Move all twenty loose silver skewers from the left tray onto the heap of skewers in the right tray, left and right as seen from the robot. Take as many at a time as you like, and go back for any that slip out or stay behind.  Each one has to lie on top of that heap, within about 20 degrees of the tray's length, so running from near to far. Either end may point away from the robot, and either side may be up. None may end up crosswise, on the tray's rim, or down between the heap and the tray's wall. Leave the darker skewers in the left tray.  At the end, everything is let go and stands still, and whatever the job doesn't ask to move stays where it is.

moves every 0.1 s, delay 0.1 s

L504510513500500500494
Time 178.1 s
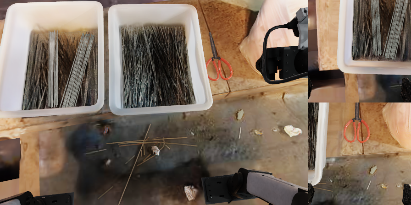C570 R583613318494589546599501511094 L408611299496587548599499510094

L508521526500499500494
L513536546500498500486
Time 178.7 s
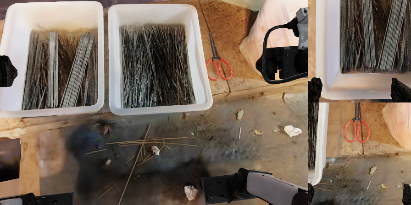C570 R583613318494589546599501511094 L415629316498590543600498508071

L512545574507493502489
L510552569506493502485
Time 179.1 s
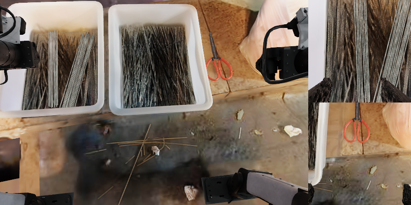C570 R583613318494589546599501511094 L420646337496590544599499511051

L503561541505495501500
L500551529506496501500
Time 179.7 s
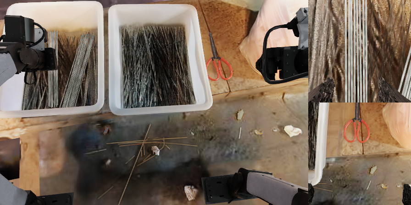C570 R583613318494589546599501511094 L421671348495589546599499514048

L499507506502498501500
L500508503
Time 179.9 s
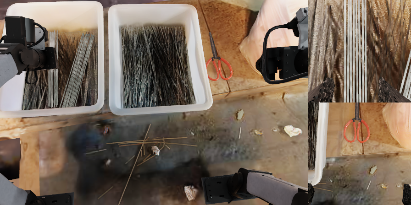C570 R583613318494589546599501511094 L421671350495588548599499514048

L500509501
L499509500
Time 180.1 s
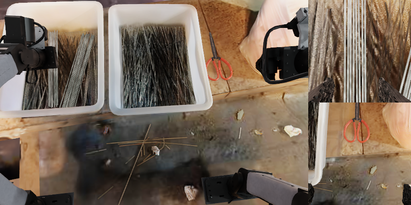C570 R583613318494589546599501511094 L421670350495587549599498514048

L500509500
L500508499
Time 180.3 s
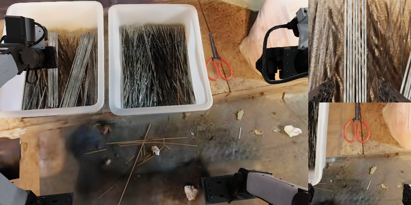C570 R583613318494589546599501511094 L421671350494587549599499514048

L500505499
L500502500
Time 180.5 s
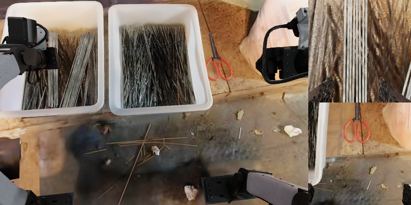C570 R583613318494589546599501511094 L421672350493588548599499515048

hold
hold
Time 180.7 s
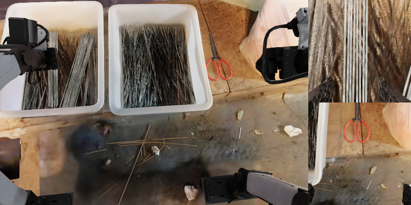C570 R583613318494589546599501511094 L421673350493588548599500515048

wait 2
L500506500
L500512500
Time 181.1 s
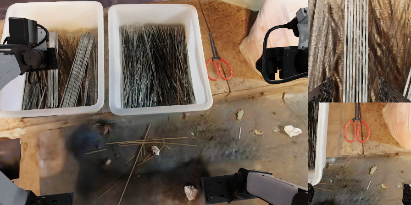C570 R583613318494589546599501511094 L421673350493588548599500516048

L499517499
L499519499
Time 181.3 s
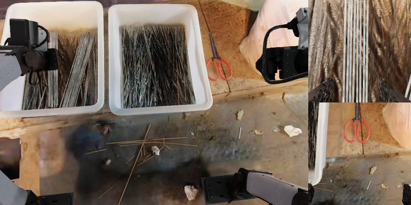C570 R583613318494589546599501511094 L421675350493588548599500516048

L499515501
L499511503
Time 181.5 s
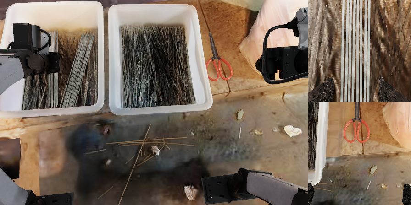C570 R583613318494589546599501511094 L421678349493588546599500516048

L499505503
L499502502
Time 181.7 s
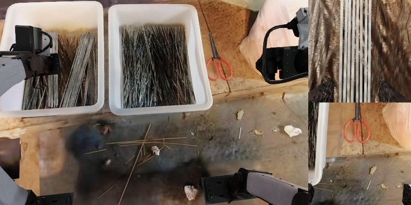C570 R583613318494589546599501511094 L421680350493588547599500516048

L499500501501500500460
L499500500500500500460
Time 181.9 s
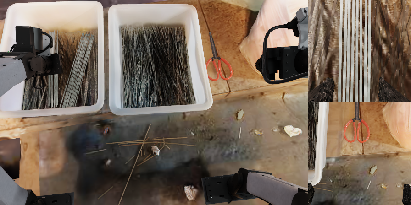C570 R583613318494589546599501511094 L421680350493588548599500516038

L499500500500500500474
L499500500500500500484
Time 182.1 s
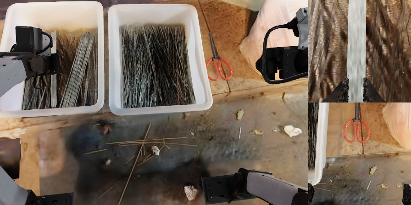C570 R583613318494589546599501511094 L421680350493588548599500516018

L499500500500500500484
L499500500500500500484
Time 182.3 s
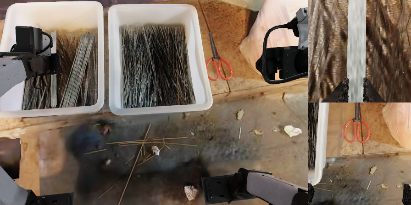C570 R583613318494589546599501511094 L421680350493588548599500516018

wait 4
L502483500
L504466500
L518445500500501499490
L532424500501501497490
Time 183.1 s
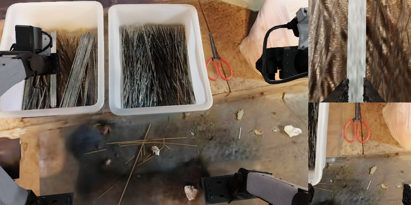C570 R583613318494589546599501511094 L421679350493588546599500516018

L547409500503502495490
L554402497504502494490
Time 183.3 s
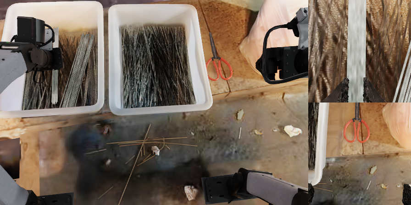C570 R583613318494589546599501511094 L427672351495589546599499514018

L562414492503501492490
L568430487501500491490
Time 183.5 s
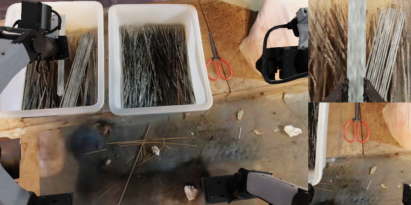C570 R583613318494589546599501511094 L437658354498587549599496511018

L576455484499499490490
L580473485498498490490
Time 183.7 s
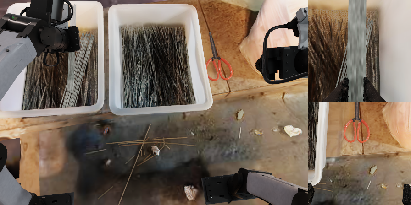C570 R583613318494589546599501511094 L449648354504586551599491508018

L581489489497497490490
L580499493497496490490
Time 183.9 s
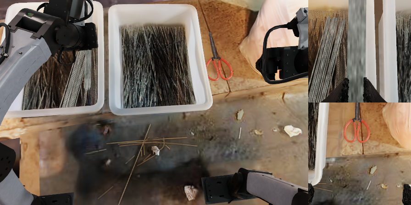C570 R583613318494589546599501511094 L464644352510585552599485506018

L579499495498496490490
L580493497499496489490
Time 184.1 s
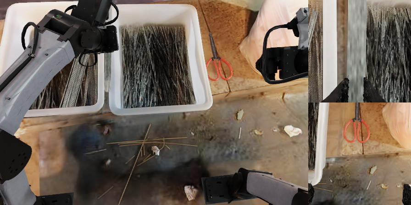C570 R583613318494589546599501511094 L479646351514586549598481506018

L574503499501496494490
L568518499500495499490
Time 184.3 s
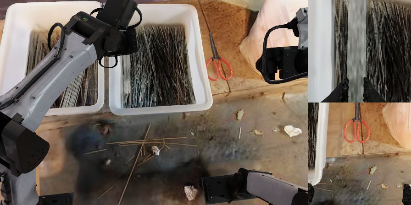C570 R583613318494589546599501511094 L493647351518585549597476505018

L545540498499495508490
L526552500498495514490
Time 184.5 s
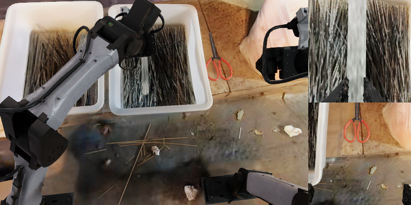C570 R583613318494589546599501511094 L506651351519585550597475505018

L506546500499495514490
L500531502501496512490
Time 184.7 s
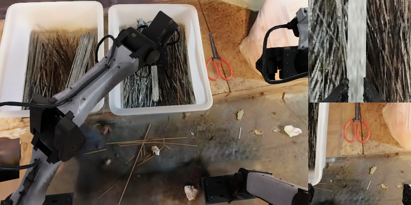C570 R583613318494589546599501511094 L512663350513587547598483505018

L495513504503496507490
L496505505503497504490
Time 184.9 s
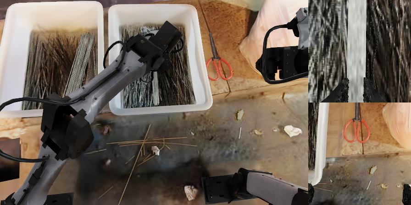C570 R583613318494589546599501511094 L512670350507588546599489507018

L497499504503497501490
L498499503502498501490
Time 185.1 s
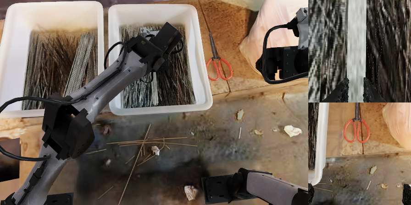C570 R583613318494589546599501511094 L511670351505588547599490507018

L498499502
L498498502
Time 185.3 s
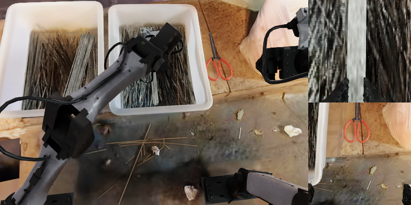C570 R583613318494589546599501511094 L511671351505588547599490508018

L499498502
L499497502
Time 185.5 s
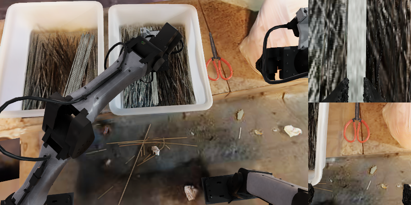C570 R583613318494589546599501511094 L511671351505588547599490508018

L499498501
L500497501
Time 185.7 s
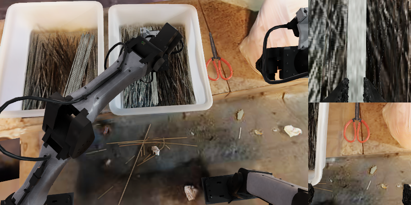C570 R583613318494589546599501511094 L510671351504588548599491508018

L500497501
L501497500
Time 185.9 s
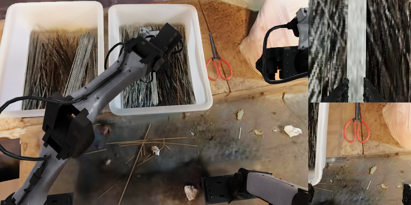C570 R583613318494589546599501511094 L510671351504588548599491509018

L501497500
L501498500
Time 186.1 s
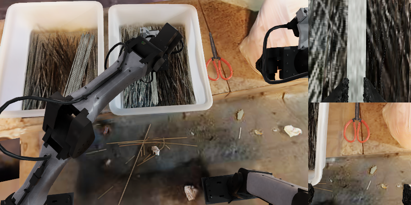C570 R583613318494589546599501511094 L510671351503587548599491509018

L501498499
hold
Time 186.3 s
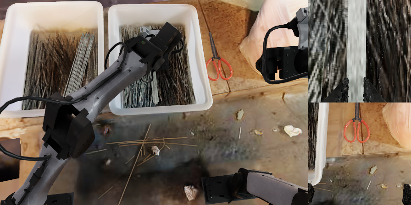C570 R583613318494589546599501511094 L510670352504587549599490509018

hold
hold
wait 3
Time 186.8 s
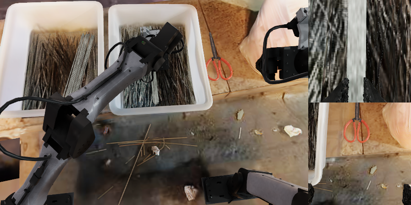C570 R583613318494589546599501511094 L510670351504587549599491509018

hold
L500500500500500500514
L500500500500500500514
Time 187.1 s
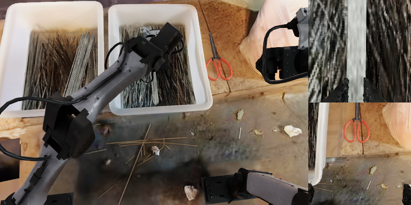C570 R583613318494589546599501511094 L510670351504587549599491509018

L500500500500500500512
hold
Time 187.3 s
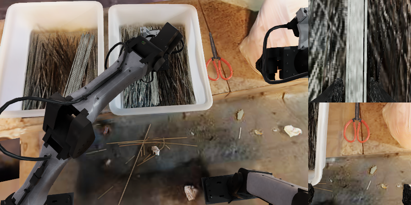C570 R583613318494589546599501511094 L510670351504587548599491509030

hold
hold
